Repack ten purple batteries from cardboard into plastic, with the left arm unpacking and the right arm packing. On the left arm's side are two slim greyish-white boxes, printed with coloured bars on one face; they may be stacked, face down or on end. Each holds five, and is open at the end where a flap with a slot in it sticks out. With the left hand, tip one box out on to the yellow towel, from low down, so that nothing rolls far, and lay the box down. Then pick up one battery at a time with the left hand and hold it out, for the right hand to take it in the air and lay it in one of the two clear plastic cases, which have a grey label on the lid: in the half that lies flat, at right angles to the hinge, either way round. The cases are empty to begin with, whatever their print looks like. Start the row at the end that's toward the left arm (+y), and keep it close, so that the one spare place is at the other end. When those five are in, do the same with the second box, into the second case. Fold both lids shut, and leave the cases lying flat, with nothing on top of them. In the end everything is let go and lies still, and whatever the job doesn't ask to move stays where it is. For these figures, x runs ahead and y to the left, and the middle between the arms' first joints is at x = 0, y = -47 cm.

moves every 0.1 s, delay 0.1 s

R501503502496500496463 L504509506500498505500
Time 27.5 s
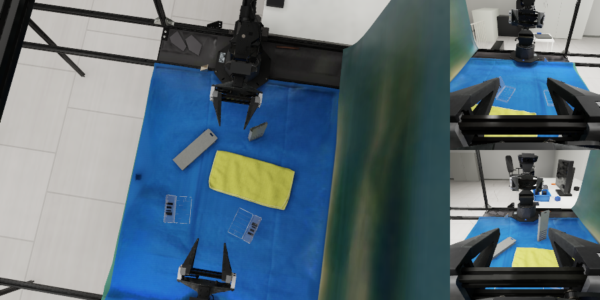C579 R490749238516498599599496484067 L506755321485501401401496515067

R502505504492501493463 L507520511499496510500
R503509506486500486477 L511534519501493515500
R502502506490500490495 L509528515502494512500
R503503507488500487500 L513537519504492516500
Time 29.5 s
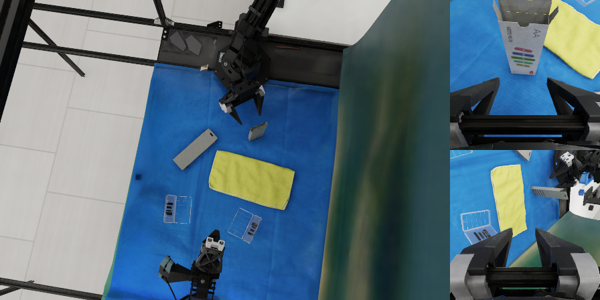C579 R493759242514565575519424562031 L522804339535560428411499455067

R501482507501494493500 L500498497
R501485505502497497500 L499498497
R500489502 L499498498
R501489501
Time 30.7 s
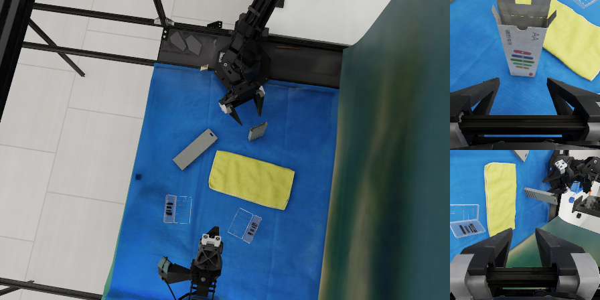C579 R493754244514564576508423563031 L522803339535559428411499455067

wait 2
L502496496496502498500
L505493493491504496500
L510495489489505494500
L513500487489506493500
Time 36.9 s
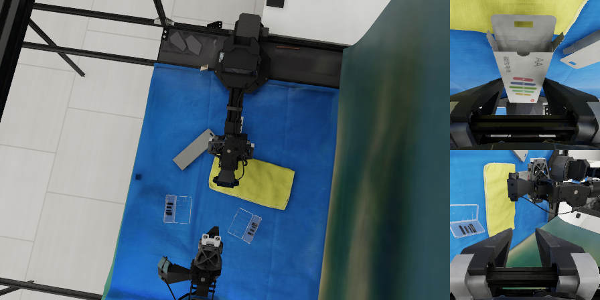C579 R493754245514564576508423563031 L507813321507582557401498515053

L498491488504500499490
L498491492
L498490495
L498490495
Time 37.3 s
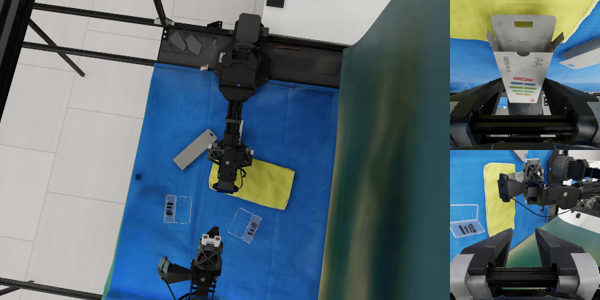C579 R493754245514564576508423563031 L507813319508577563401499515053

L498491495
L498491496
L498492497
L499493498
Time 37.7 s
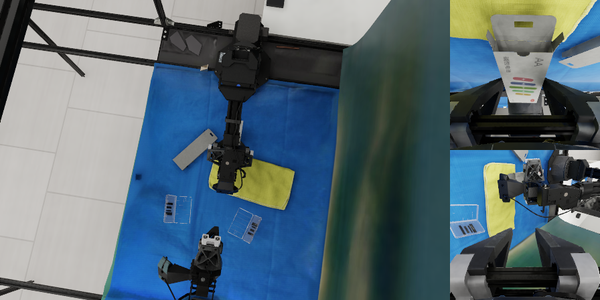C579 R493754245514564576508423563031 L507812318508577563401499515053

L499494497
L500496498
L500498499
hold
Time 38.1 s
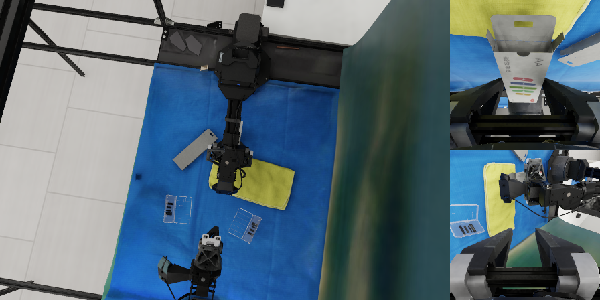C579 R493754245514564576508423563031 L506811318508578562401499515053

hold
L499500498506500499490
L499499495510500498490
L499501496512500498490
L500502497512500498490
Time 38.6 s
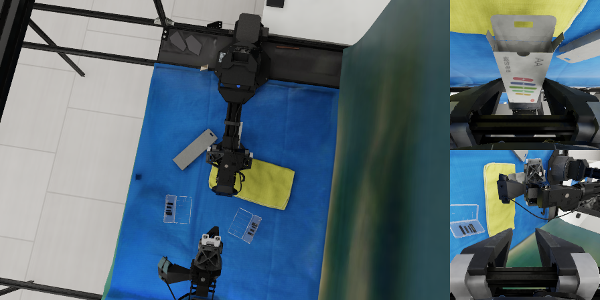C579 R493754245514564576508423563031 L506809316509573568401499515053

L501502498510500498490
L501502499508500499490
L501503500506500499490
L501503500505500499490
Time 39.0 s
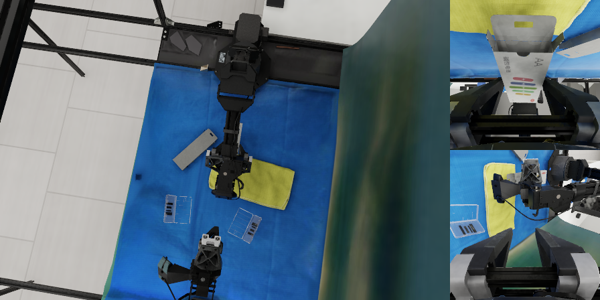C579 R493754245514564576508423563031 L506808315510568573401499515053

L501503500504500499490
L501504501504500499490
L501505502
L501505504
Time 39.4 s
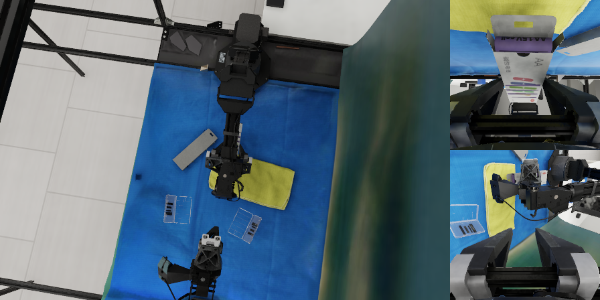C579 R493754245514564576508423563031 L506808315510566575401499515053

L502504508503500500490
L502503512506500499490
L503501515507500499490
L504499518508500499490
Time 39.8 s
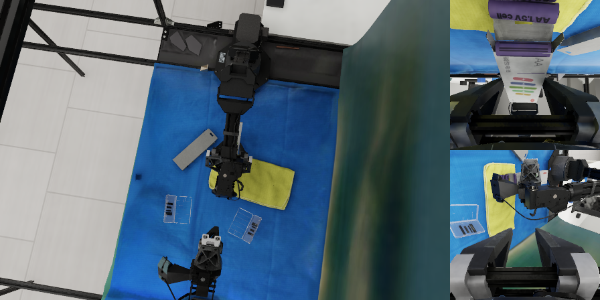C579 R493754245514564576508423563031 L506808316511563577401499514053

L504498520507500499490
L504496520507500499490
L504495520507500499490
L503494519507501499490
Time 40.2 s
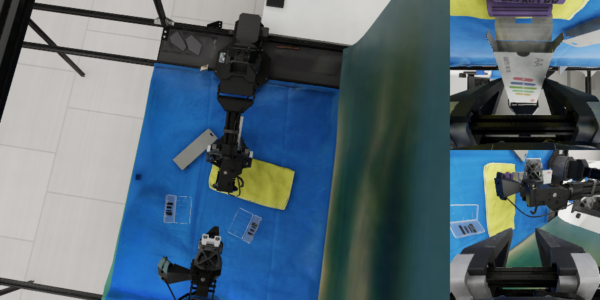C579 R493754245514564576508423563031 L507807321511558581401499514053

L504494517505500499490
L503495516504500499490
L504497520496500501490
L505499525490500502490
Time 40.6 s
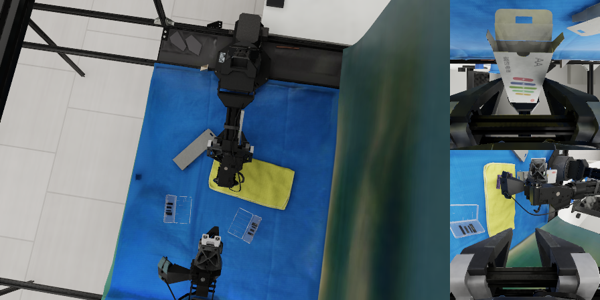C579 R493754245514564576508423563031 L508804326512556582401499514053

L505508531479500503490
L505518534472500505490
L504526531471500505490
L504530527474500504490
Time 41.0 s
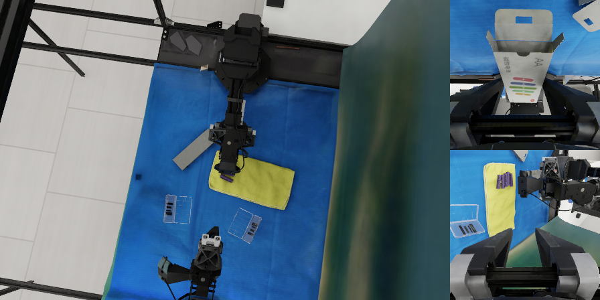C579 R493754245514564576508423563031 L509806336509577563401500515053

L503533520484500503490
L502535514492500502490
L502531510
L502527508
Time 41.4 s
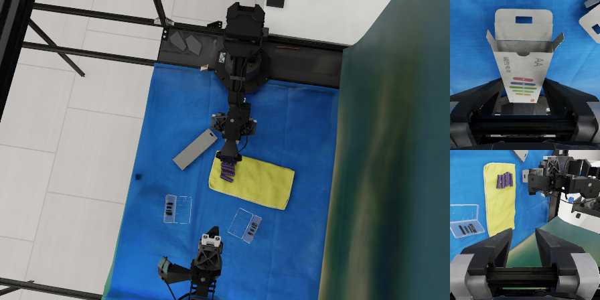C579 R493754245514564576508423563031 L509815341506589545401499515053

L501519507
L502513508504500499490
L502509507504500500490
L502508508504500500490
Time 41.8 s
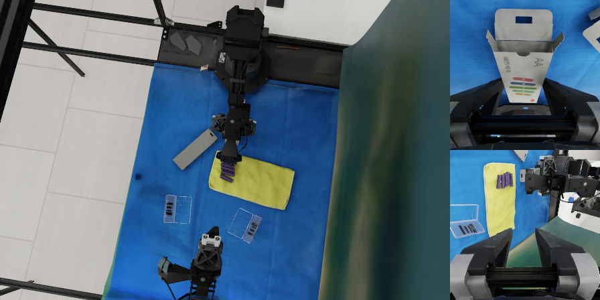C579 R493754245514564576508423563031 L509819341506590543401499514053

L502508507503500500490
L502508508504500499490
L502506506
L501503504
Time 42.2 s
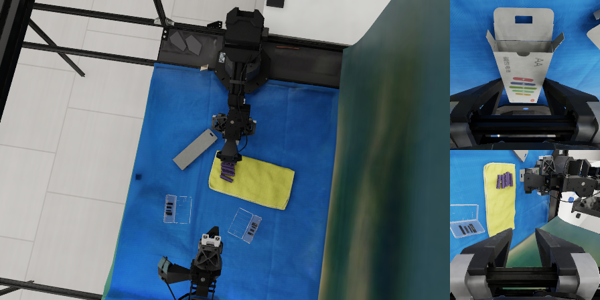C579 R493754245514564576508423563031 L510820342506589545401499514053

L500502503
hold
hold
hold
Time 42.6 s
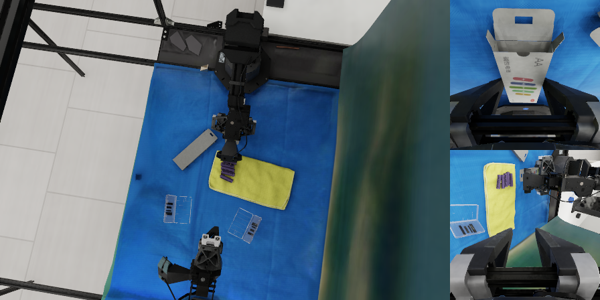C579 R493754245514564576508423563031 L510821342506588546401499514053

hold
hold
L500500500499500500514
L500499499499500500514
L500499500500500500510
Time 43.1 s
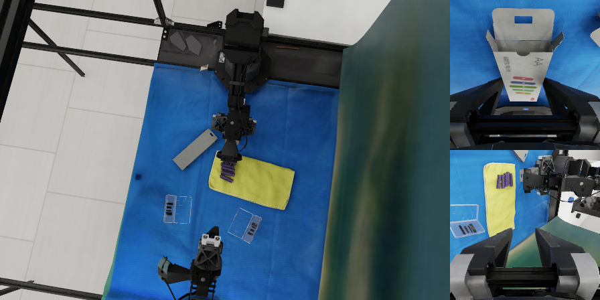C579 R493754245514564576508423563031 L510821343506588546401499514059

hold
hold
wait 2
L500487499
L500474498
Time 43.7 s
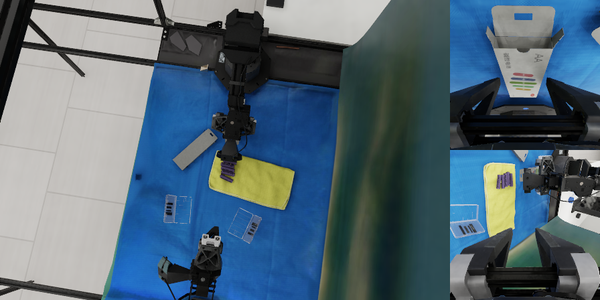C579 R493754245514564576508423563031 L510820343506588547401499514065

L498466485492500502500
L496464470485500503500
L494476451475500504500
L492487439469501505500
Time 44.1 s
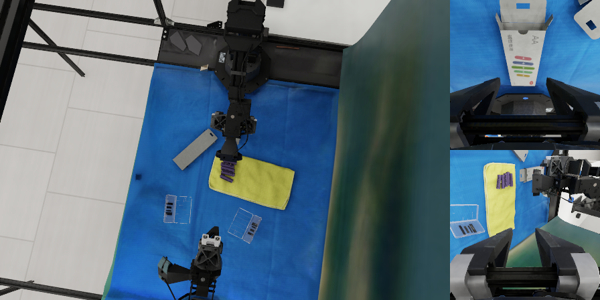C579 R493754245514564576508423563031 L509811338505592538401499515065

L491494431465500506500
L490494428464500506500
L492497438469500505500
L494499447474500504500
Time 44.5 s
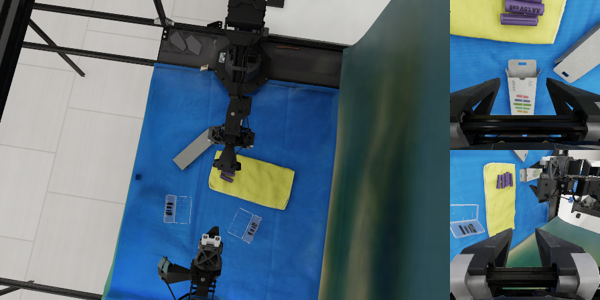C579 R493754245514564576508423563031 L505810318499600502401499515065

L497506467484501502500
L499513482492500501500
L501512493
L501507497
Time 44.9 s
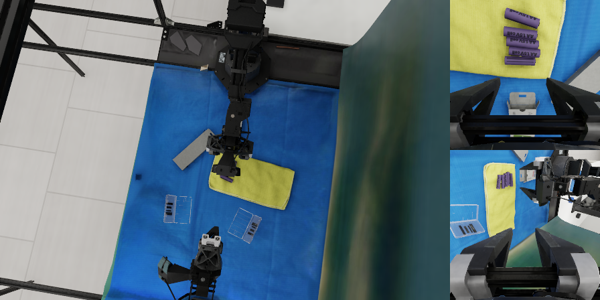C579 R493754245514564576508423563031 L504812308496599484401499515065

L501502497
L501501497
L501501498
L501501498
L501501498
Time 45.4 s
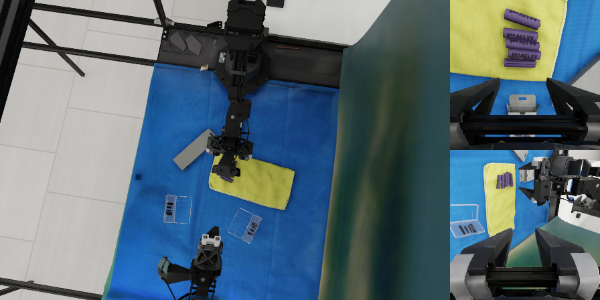C579 R493754245514564576508423563031 L504813308496599483401499515065

L501500498
L501500499
L501499499
hold
L501499499
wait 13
L500505494500502500500
L502511488
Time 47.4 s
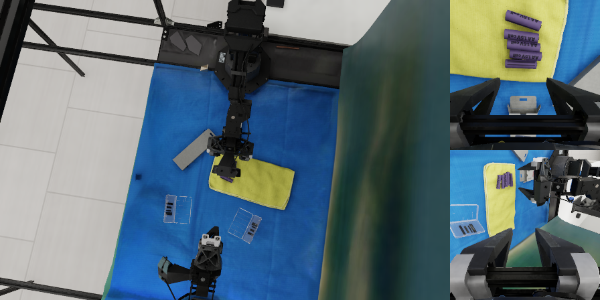C579 R493754245514564576508423563031 L504814307496598483401499516065

L502514487500502500500
L501513487
L500511491
L500509494
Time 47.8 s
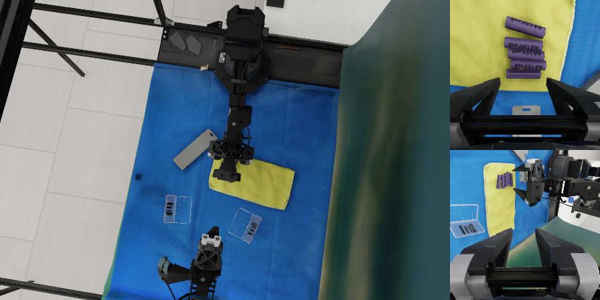C579 R493754245514564576508423563031 L505819305496599484402499518065

L499504495
L499502497
L500500498
L500499498
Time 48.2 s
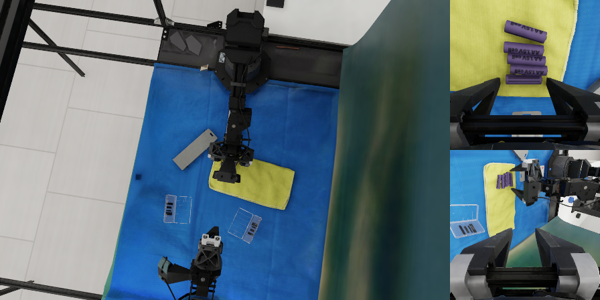C579 R493754245514564576508423563031 L505821304496599483402499518065

hold
L500500499500501500476
L500500498500501500476
L500499498499500500486
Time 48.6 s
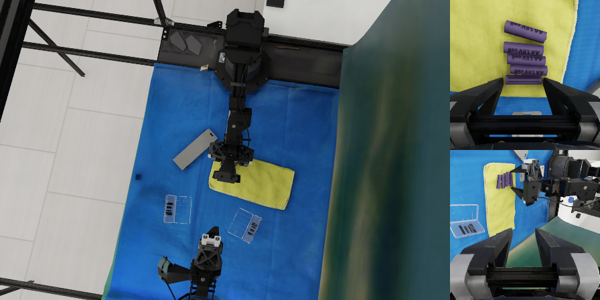C579 R493754245514564576508423563031 L505821304496599484402499518052

L500499499499500500494
L499499499499500500494
L500499499500500500494
L500499499500500500504
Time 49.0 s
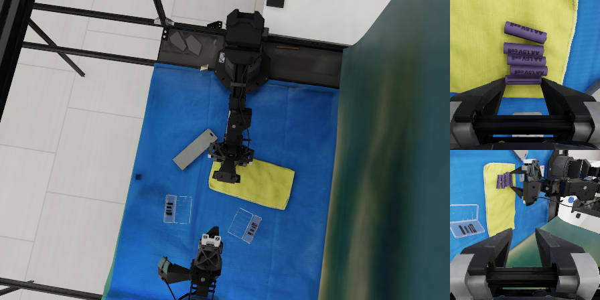C579 R493754245514564576508423563031 L505821304496598483402499519048

hold
L500487499
L499475499
L498456491493500501500
L495445483488499502500
R502509511 L492441470479499504500
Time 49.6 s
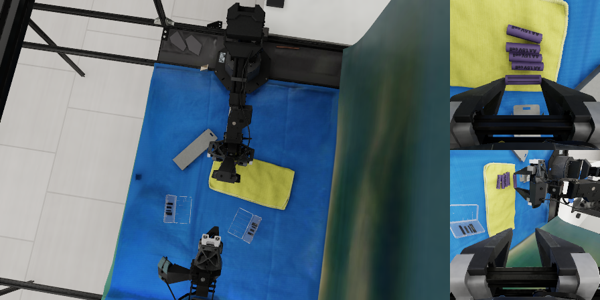C579 R493754245514564576508423563031 L504812302495598480402499519048

R504518523 L490442461472499505500
R506534539 L487444456468499506500
R507544549 L486445455467499506500
R506543546 L486451460471499505500
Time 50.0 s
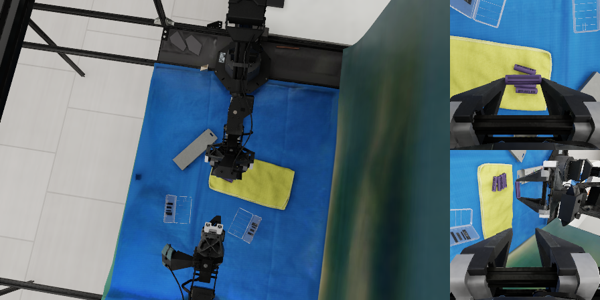C579 R495761254514563576508422563031 L502794289491586451401499517048

R504536540 L486456466475500504500
R503523529 L488465475481501503500
R502513523 L490472482485501503500
R500503514 L493483490491501502500
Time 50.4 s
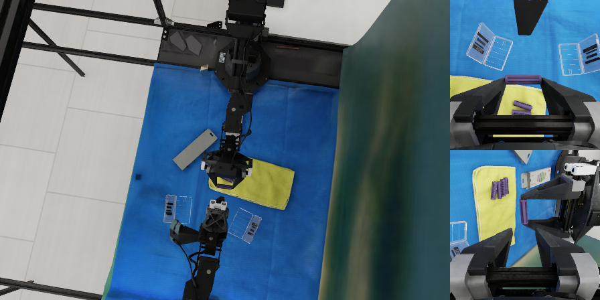C579 R497774267514565575508424564031 L500783278488570430401498515048

R499498507 L494488495495501501500
R499494504 L494491498497501500500
R499494502 L494492498
R499494502 L495492498
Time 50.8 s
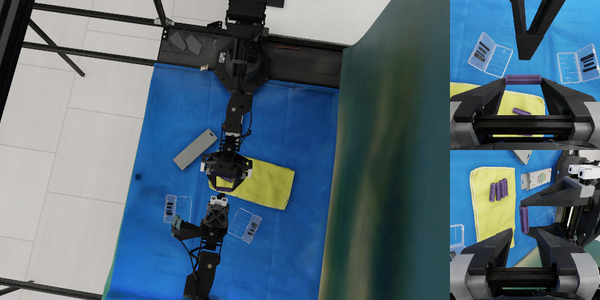C579 R497776269514565575508424564031 L499781277488567427401498515048

R499494502 L494493499
R499495502 L496493499
R499496501 L497495499
R499497500 L499498500
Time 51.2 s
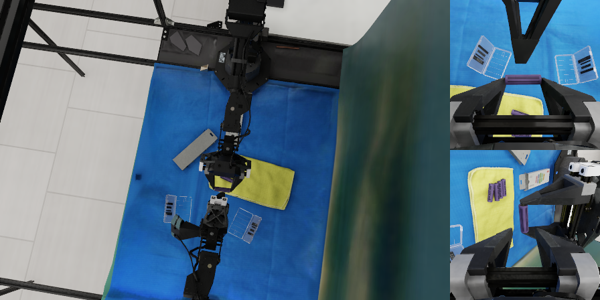C579 R497775269514564576508423564031 L498779276487565426401498516048

R499498500
hold
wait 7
R500508507
R499515515
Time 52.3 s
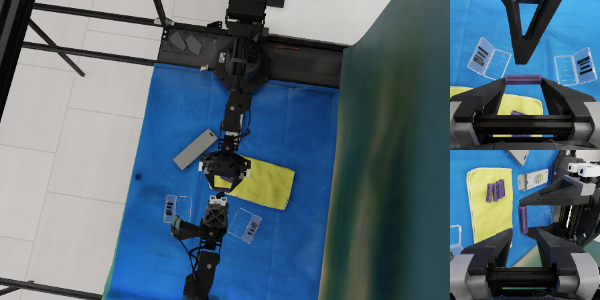C579 R497775270514563576508423563031 L498779276487565425401498516048

R500517518
R501516515
R502510509
R502504505
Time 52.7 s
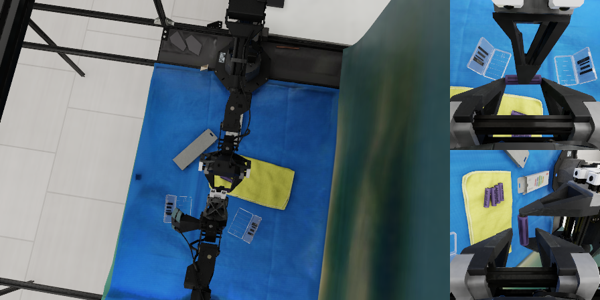C579 R497779275514563576508423563031 L498779276487565425401498516048

R501502502
R501502501
R501503500
R501502500
R500502500
